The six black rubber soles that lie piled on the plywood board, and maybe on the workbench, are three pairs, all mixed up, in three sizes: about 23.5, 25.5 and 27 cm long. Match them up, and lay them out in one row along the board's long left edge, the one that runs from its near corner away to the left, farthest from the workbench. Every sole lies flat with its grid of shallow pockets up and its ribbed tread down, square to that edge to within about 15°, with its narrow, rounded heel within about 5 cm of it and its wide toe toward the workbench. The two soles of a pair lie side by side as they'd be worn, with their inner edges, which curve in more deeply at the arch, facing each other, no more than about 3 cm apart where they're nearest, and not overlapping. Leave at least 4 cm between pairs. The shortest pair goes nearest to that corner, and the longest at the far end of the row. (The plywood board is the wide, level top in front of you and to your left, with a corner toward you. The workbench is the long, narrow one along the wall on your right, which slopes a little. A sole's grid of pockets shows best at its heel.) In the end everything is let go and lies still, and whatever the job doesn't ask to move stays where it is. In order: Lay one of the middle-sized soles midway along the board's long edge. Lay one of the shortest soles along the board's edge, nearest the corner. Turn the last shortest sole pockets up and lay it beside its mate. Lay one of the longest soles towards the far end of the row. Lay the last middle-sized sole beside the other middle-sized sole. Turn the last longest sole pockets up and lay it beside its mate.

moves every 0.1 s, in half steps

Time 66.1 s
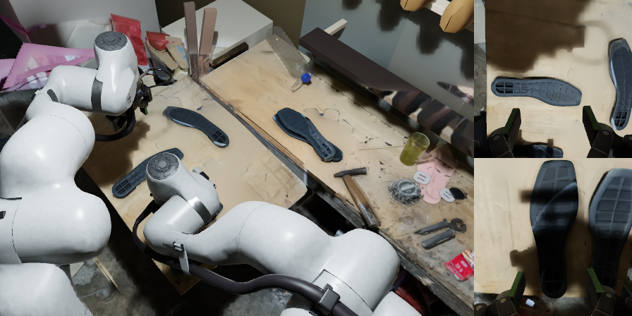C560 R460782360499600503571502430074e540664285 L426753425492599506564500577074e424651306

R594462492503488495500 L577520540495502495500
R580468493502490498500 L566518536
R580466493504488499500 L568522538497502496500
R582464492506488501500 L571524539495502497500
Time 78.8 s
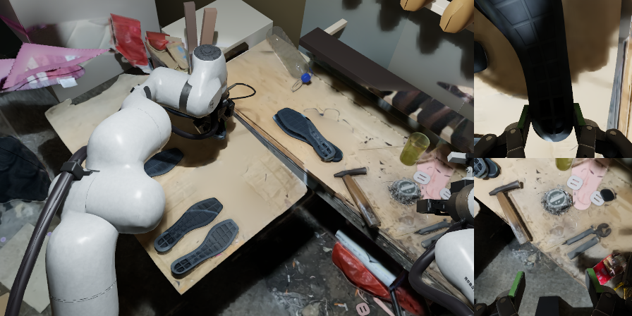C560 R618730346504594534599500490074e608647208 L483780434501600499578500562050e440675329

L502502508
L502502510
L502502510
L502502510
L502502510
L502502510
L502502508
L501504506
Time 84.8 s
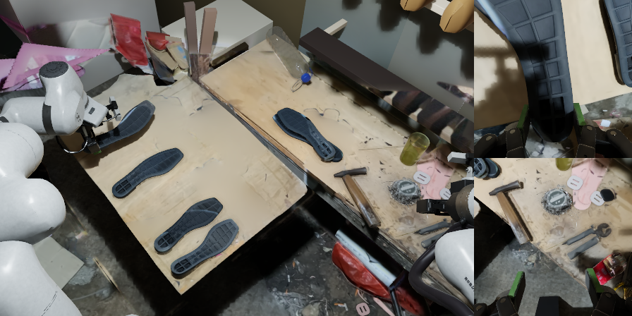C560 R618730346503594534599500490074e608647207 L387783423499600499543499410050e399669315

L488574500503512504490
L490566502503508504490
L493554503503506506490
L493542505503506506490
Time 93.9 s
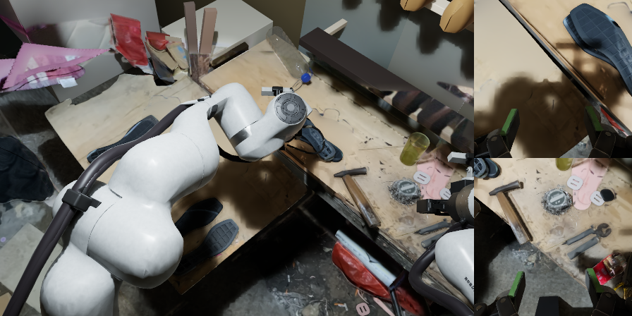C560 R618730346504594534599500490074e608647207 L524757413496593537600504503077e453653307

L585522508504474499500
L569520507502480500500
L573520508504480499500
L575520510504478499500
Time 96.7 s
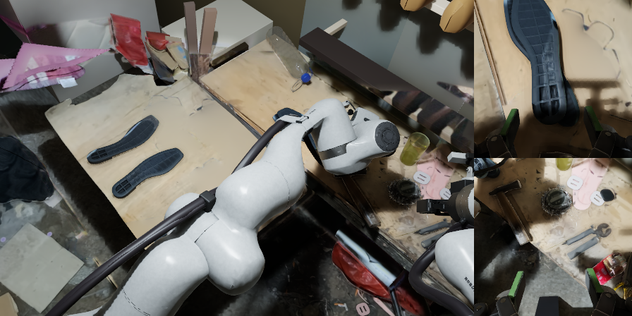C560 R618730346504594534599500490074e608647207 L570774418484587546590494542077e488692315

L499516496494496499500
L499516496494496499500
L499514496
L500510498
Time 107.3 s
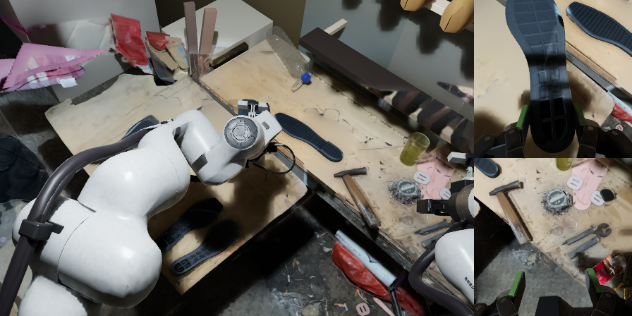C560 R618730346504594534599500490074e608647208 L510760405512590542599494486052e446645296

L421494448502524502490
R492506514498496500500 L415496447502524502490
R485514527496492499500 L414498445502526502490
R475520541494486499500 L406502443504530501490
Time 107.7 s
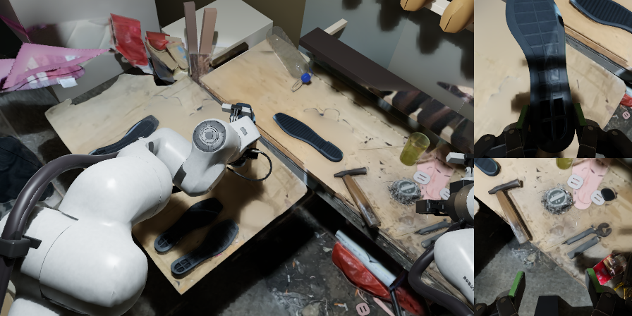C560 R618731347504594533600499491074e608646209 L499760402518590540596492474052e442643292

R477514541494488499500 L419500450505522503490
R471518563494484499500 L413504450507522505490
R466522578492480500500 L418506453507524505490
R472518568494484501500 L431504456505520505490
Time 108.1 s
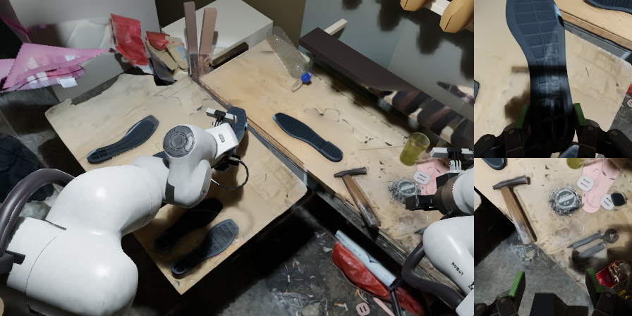C560 R614734350503595530600497497074e609644215 L490761399523589539593491465052e439641288

R468524577492482502500 L422508456505522507490
R479516561494486501500 L436506461505516507490
R487510549498490502500 L453504466505512507490
R483512558496488501500 L440508463505516507490
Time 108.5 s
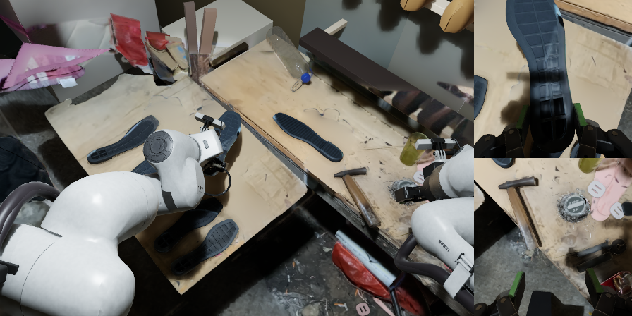C560 R610737357502597526600497504074e608640226 L483762396526589538590491457052e439640285

R471520573494482501500 L423514460507522507490
R460526589492476502500 L403520453507526505490
R468522579494482499500 L418516457503520507490
R470526585493482497500 L420518454503522506490
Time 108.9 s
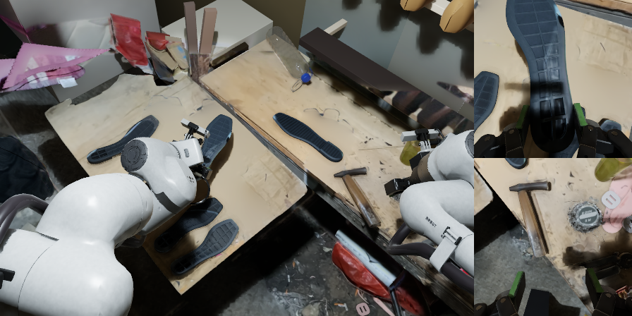C560 R605741365499598521599498514074e605638239 L471765394530587539585494448052e438639284

R468528590493480495500 L422520454503526504490
R464532597491476496500 L411524450505530503490
R475524580493482495500 L427518457503522504490
R473524585493482495500 L425520457504522501490
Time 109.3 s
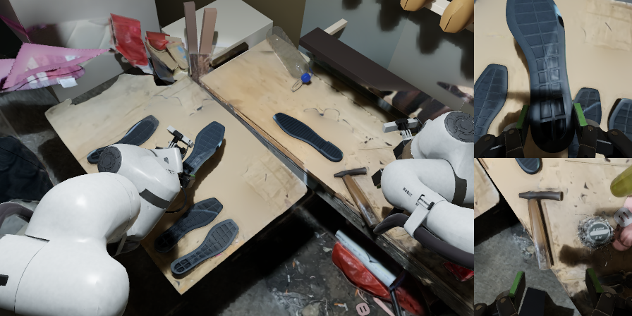C560 R600745372497599517597499523074e599637251 L462768391533587537579496439052e437639283

R472526587493480493500 L424520455504524499490
R465528594491476496500 L415526451506528499490
R474520576491482494500 L431518456504522499490
R472524579490480492500 L431520456504522499490
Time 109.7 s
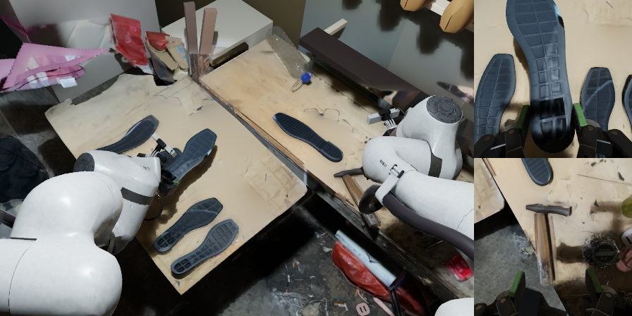C560 R596749382497599513595499532074e588638264 L451772388538586536572497431052e434639283

R469524581488478492500 L431524456504524499490
R460528589487476494500 L422530452504528497490
R467520573491480496500 L439526457504520497490
R468526579491480496500 L435532458504522497490
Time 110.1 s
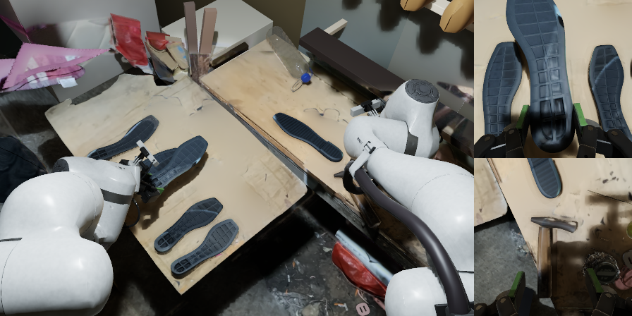C560 R590753391498600507591498542074e576643277 L439775385542584534564500423052e430639284

R469530581489478496500 L435536458502524498490
R462530589487476496500 L426542453504528497490
R471522573491482498500 L444532462502522498490
R466526578491480498500 L462552471501518496490
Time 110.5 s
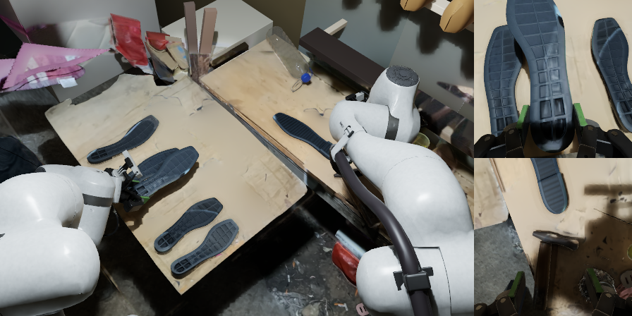C560 R586757400500600502586499551074e570650287 L429780381545584532556502417052e424641286

R463530582489478498500 L481570477499514496490
R454530590487476498500 L490588480499512496490
R453542597487474498500 L491584483499508496490
R453552597487474498500 L492572489e463532552
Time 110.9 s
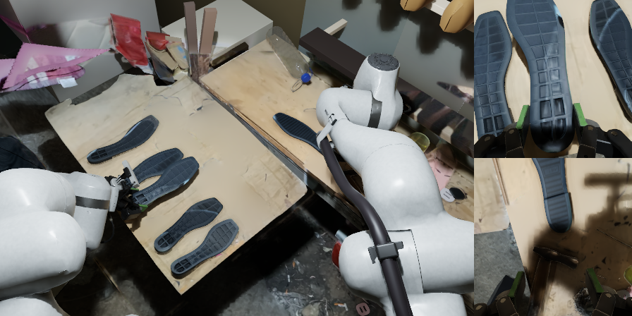C560 R580762409502600496580501560074e567659297 L428790379548583529551501414052e418644293

R456558590489476498500 L493554495e475526539
R467546573492482500500 L495536497
R474546556494488501500 L499526496
R481540540496490503500 L500520492
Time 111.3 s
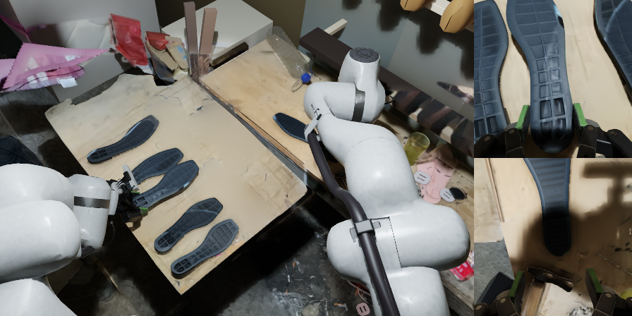C560 R577770417504600491575503566074e565670307 L427795380549582529551500414052e414648298

R483538530499492504500 L500518490
R484532521499494504500 L500518488
R483528519501496504500 L500516488
R481522520 L500514488
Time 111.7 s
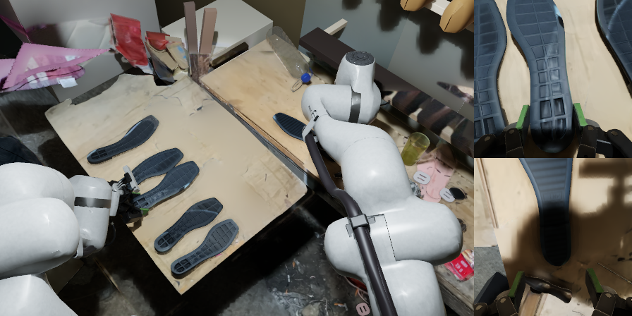C560 R577775418504599490574504567074e565674310 L427797380549582529551500414052e413649299

R481520520 L500514488
R483520519503496504500 L500512488
R484520521503496504500 L500512488
R486520523503496504500 L500512488
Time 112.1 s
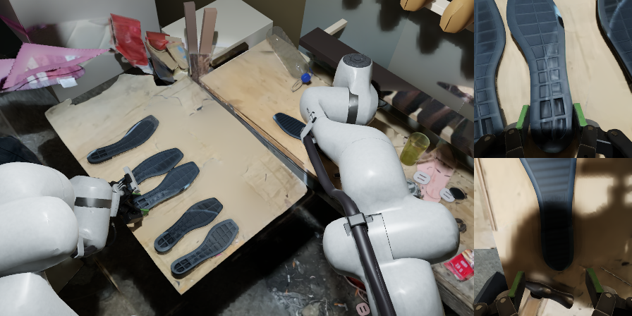C560 R576778418505599489574504567074e565676311 L427798380549582529551500414052e413649300

R486514523503496504500 L500510488
R486508521505496503500 L500508488
R486504521505496503500 L500506488
R485502519505498505500 L500504488
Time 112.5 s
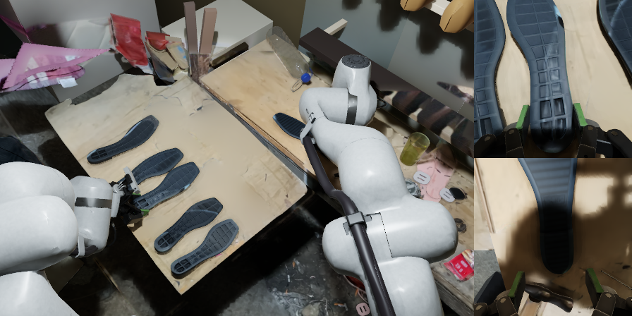C560 R576779418505599489573504568074e565677311 L427799380549582529551501414052e412650300

R485502519505498505500 L500504488
R485502519505498505500 L500504488
R489502518 L500502490
R492502514 L500500492
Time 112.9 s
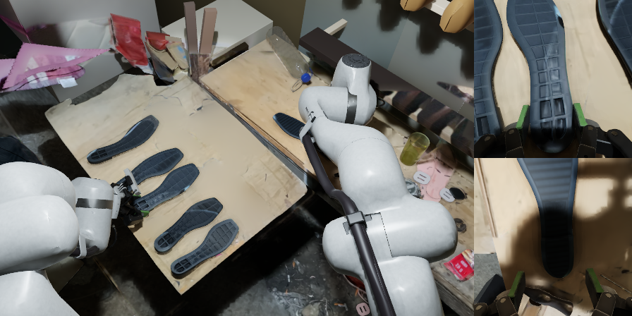C560 R575779420503599490573505568074e565677312 L427799379548582529551501414052e413650300

R498502509 L501498496
R501502504 L501498496
L501498496
L501498496
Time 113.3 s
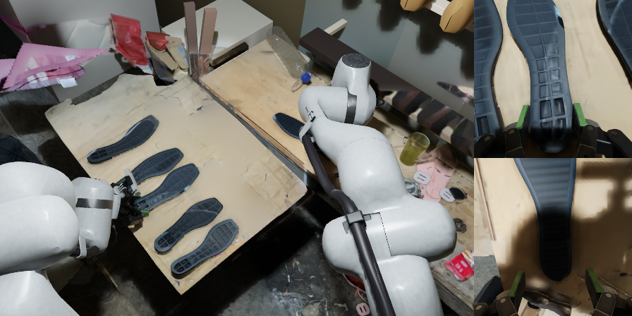C560 R575779421503600491573504569074e565678312 L427799379548582529551501414052e413650300

L501498496
L501498496
L501498496
L499498496
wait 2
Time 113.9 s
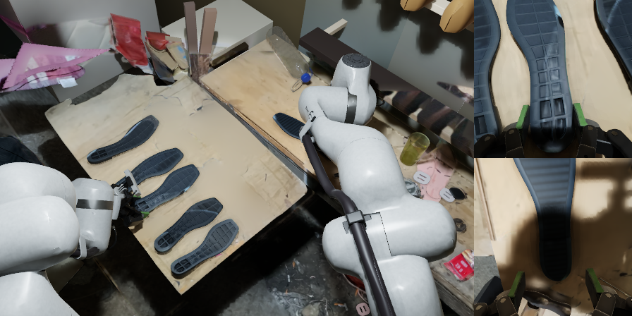C560 R575779421503600491573504569074e565678312 L427799378548583529551501414052e413650300

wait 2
L499498504
L499498504
L499498504
L499498504
hold
L498498502500500500516
L500500502500500500516
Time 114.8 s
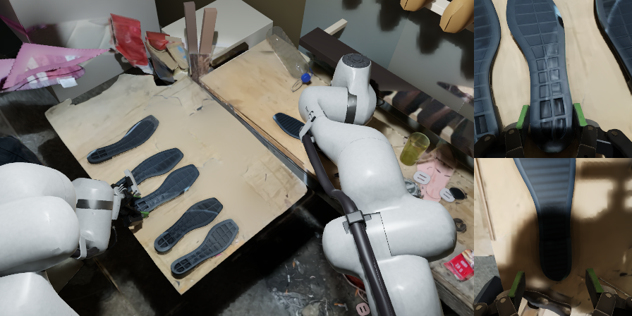C560 R575779421503600491573504569074e565678312 L427799378548583529551501414054e413649300

L500500502500500500516
L500500502500500500512
hold
hold
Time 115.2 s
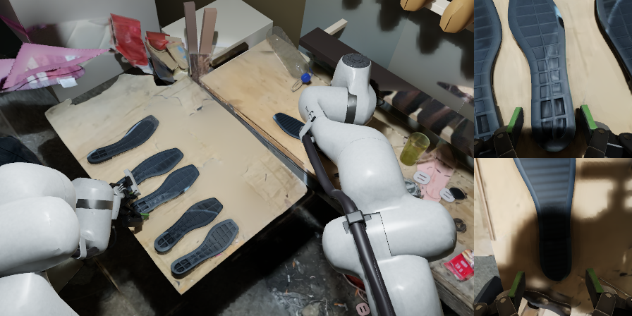C560 R575779421503600491573504569074e565678312 L427799378548583529551501414068e414649299

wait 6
R503524495498500500500 L493478497
R506548491496500503500 L486452492
R508562490 L484422489497500496506
R509568494 L486398482496498491506
R510566498 L489388476496498489505
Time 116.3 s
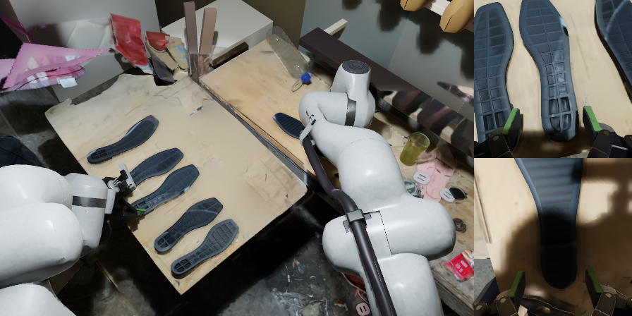C560 R575786419502599489573506568074e566679313 L425790380549582530551501414074e416646295

R507548503 L505388475491498475500
R505532503 L523392479487498464500
R503518506 L536402485485496454500
R503510506 L540412494484496450500
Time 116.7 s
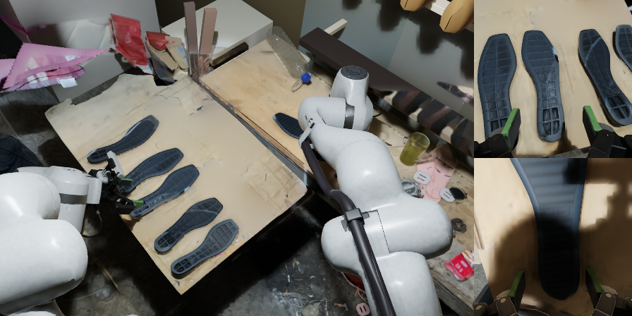C560 R575789419502599489573506568074e566681314 L428775379562573528551490414074e420641287

R505510505 L541420502484496448500
R505510505 L540422509484496446500
R505510505500500500460 L541424514484496446500
R505510503500500500460 L543428520485496444500
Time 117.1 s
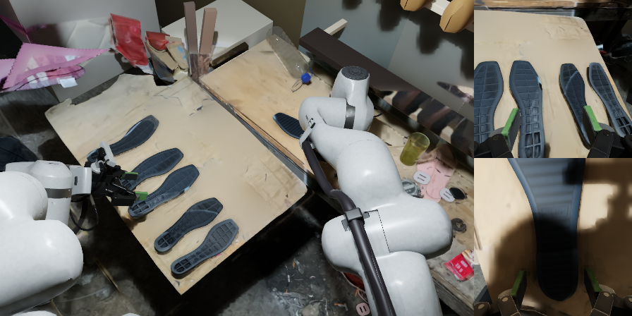C560 R576790419501599489573506568071e566681314 L434765379576560524548474416074e419641286

R501506504500500500460 L546430526485494444500
R499504504500500500460 L548432529487494441500
R498500502500500500460 L549434533487494441500
R498500502500500500460 L551434533486494439500
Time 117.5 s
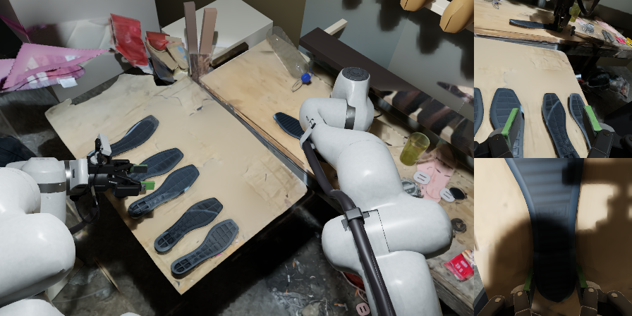C560 R576791419501599489573506568048e566681314 L444754382590538522539456419074e415643289

R498500502500500500460 L552434535484494440500
R498500502500500500460 L554434537484494440500
R495480497 L554434538487494441500
R492460489 L554434538487494441500
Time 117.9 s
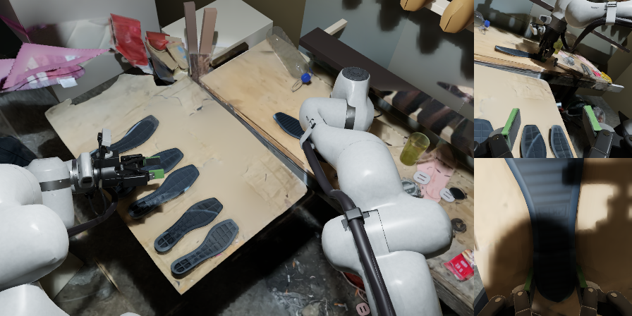C560 R576790419501599489573506568048e566681314 L453745386596515523527443423074e411647293

R490434480 L537452532489496455500
R486416472 L517468523492496471500
R487408464 L499480516495498483500
R492424459 L492482514497498486500
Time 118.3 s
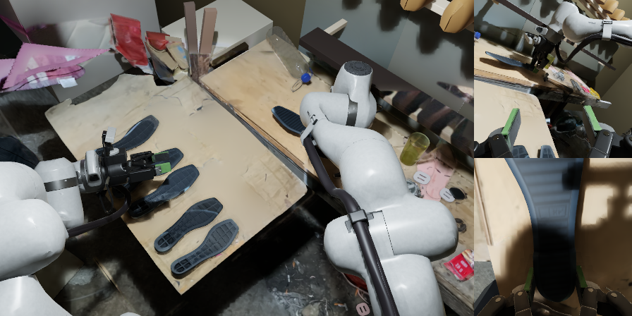C560 R574783420500600492572506569048e566677312 L457742388597504523521438425074e408649296

R497434454493502497490 L492482512498498490500
R502444455493502495490 L492482510498498490500e495504505
R504450456493502493490 L493488507498498492500
R502452459493502493490 L497494505
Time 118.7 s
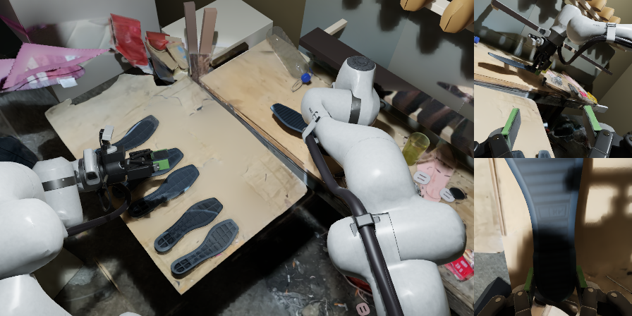C560 R573777418499600492572507569048e566673309 L456740389597500524519436425074e408649296

R503454461495502493490
R503456461495504493490
R505458462495504493490
R505458462495504493490
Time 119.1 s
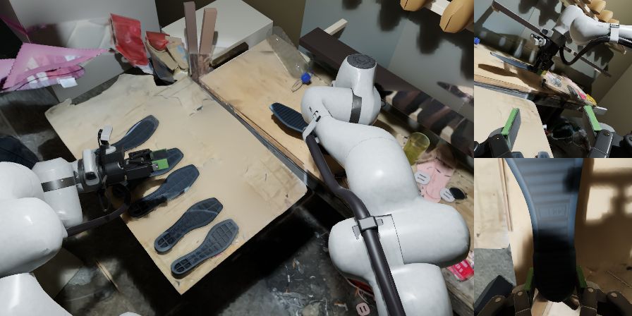C560 R572774417499600492571507570048e566671308 L456740389597499524518436425074e407650297

R505460464495504493490
R506464466493506493490
R506470468493506493490
R508474470495506493490
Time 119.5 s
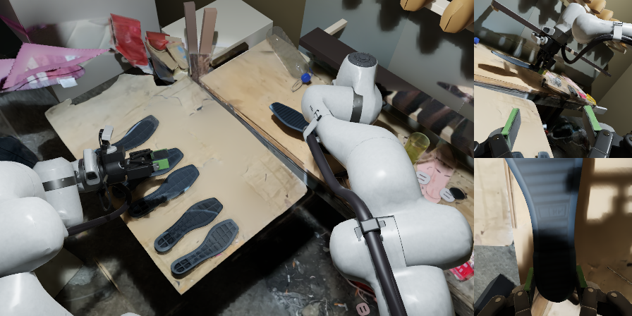C560 R572772416498600492571507570048e566669307 L456740389597499524518436425074e408650297

R509476472495504493490
R509478472495504493490
R507478472495504493490
R504478477495504495490
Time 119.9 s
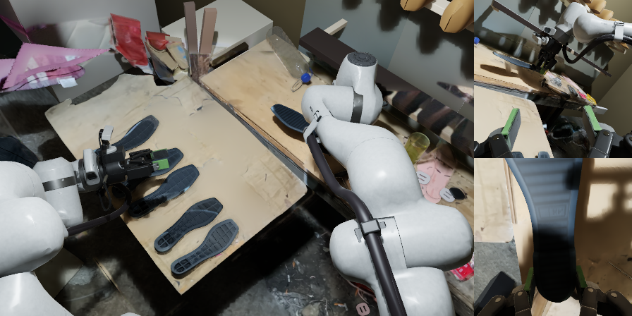C560 R573771414500600490572507569048e566668306 L456740389597499524518436425074e408650297

R501484484
R500492490
R501500496
R502504500
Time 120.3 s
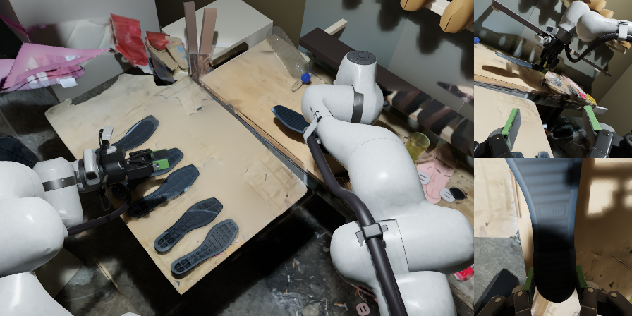C560 R573769412501599489573507568048e566666304 L456740389597499524518436425074e408650297

R503504504
R501504506
R501502506
R501502506
R501502506
R501502506
R499502506
R501502506
R499502506
R499502506
R499502506
R499502506
R499502506
R501502506
R501502506
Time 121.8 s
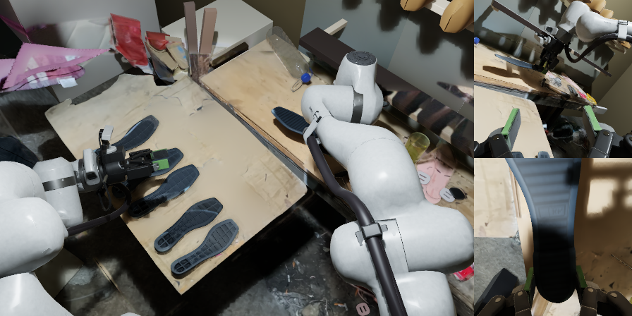C560 R573769412501599489573507568048e566667304 L456740389597499524518436425074e408650297

R501502504
hold
hold
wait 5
R476492492500500510490
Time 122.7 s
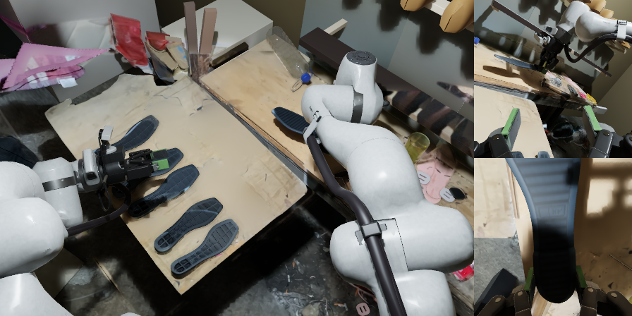C560 R573769412501599489573507568048e566667305 L456740389597499524518436425074e408650297

R457486488498500521490
R431474479496502533490
R413464470494502542490
R420460466493502540490
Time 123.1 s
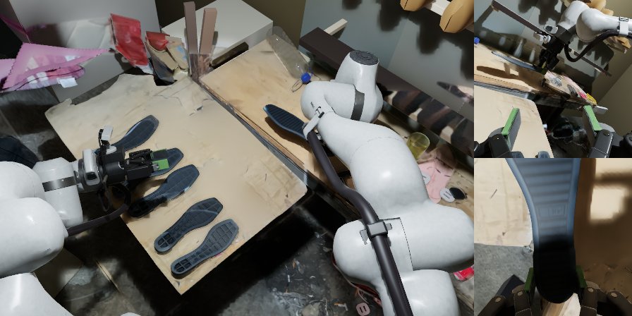C560 R565768412489599488573516567048e568666305 L456740389597499524518436425074e408650297

R417456461492500544490
R412456458493500546490
R423462458492500542490
R418464455492502542490
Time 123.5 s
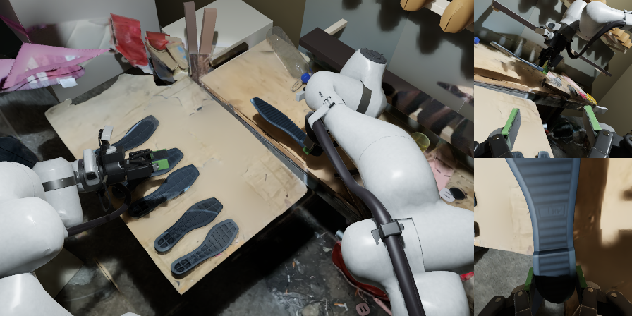C560 R553764410471595486569531566048e571664304 L456740389597499524518436425074e408650297

R413464450492502544490
R421468450492500542490
R417466449492500544490
R415464447493500546490
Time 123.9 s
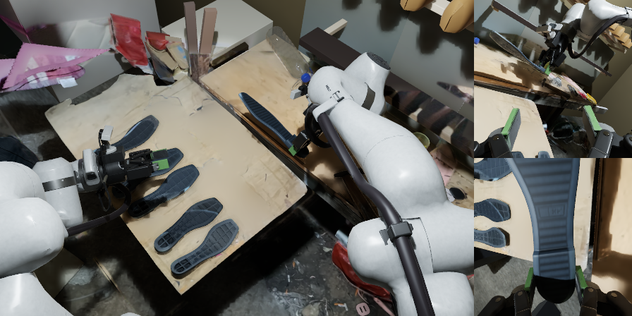C560 R541760406453587484562545564048e573663303 L456740389597499524518436425074e408650297

R423468450493500540490
R421466448494502542490
R415466447492502544490
R423468450493502540490
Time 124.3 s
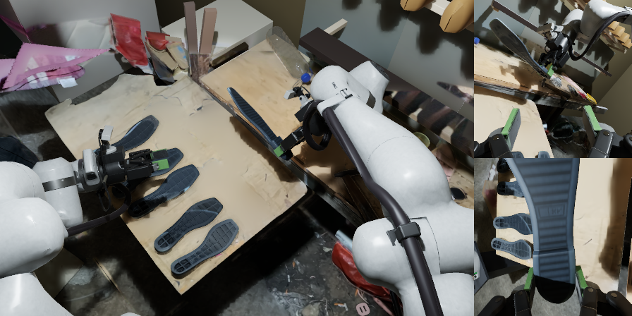C560 R529757403437576482553558562048e574662303 L456740389597499524518436425074e408650297

R421468448492500542490
R418468446492500544490
R427470451494500542490
R423470452494502542490 L502500502492500500500
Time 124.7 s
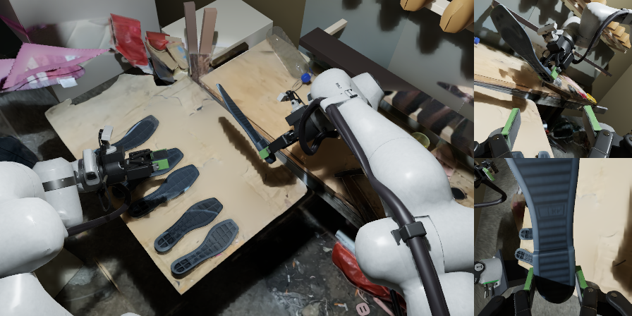C560 R517754399424562481541569560048e575662303 L456740389597500524518436425074e408650297

R419470450494502544490 L502500502485500497500
R428474455493502540490 L504498501483500497500
R424476454494502542490 L507498503475500495500
R420478454492502544490 L509496504466500492500
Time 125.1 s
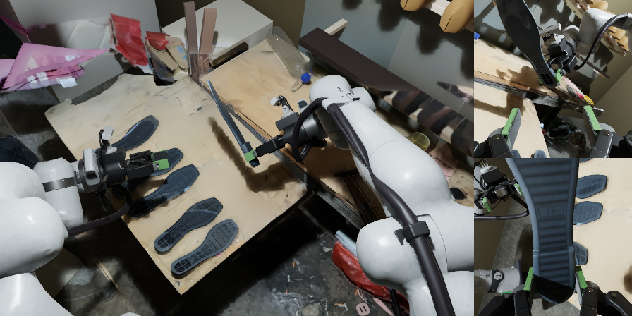C560 R506751395413546480528577558048e575663303 L456741389597500524517431430074e408650297

R431482460493502540490 L509496504466500492500
R427486459494502542490 L520496508464500491500
R428486463494502542490 L527496511464500491500
R430486465493502540490 L531496512466500492500
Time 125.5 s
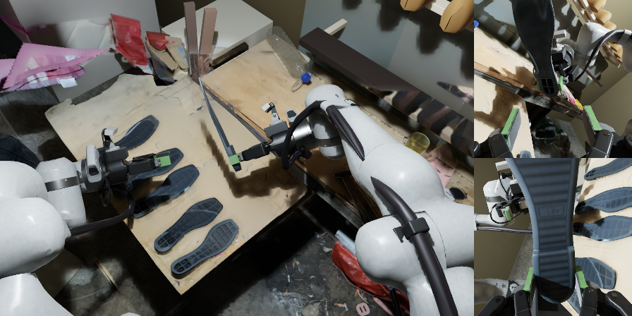C560 R495749391407530480515582555048e575664305 L458741389597499524515422439074e408650297

R441490469495502536490 L541498512473500495500
R452490473495502529490 L543498514479500496500
R463490477497502525490 L543498512485500497500
R472490479496502521490 L539496511487500498500
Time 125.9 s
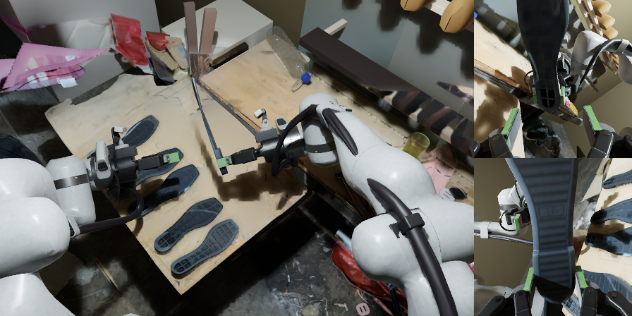C560 R486748388403516480503584553048e575667307 L464741391597499524513416447074e410650298

R478492480498502519490 L532496510489500498500
R482494481497502517490 L527496511492500500500
R484494481497502515490 L524496510492500500500
R484494481497502515490 L522496510492500500500
